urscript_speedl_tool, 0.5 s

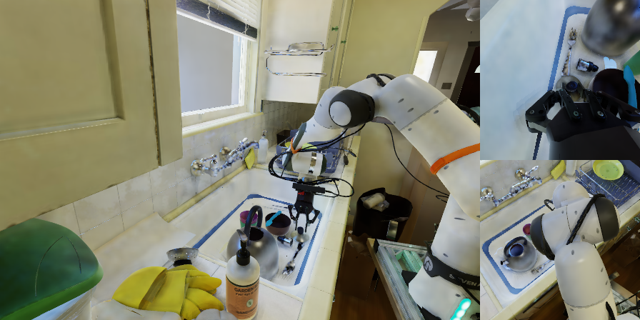R 277 596 837, -20 76 -62, -95 1 32, 36. Camera 636, 1 33 94, 100 -3 0

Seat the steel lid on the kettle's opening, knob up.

speedl(in_tool([0.000, 0.000, 0.001, 0.00, 0.00, 0.00]), a=5)
rq_move(255)
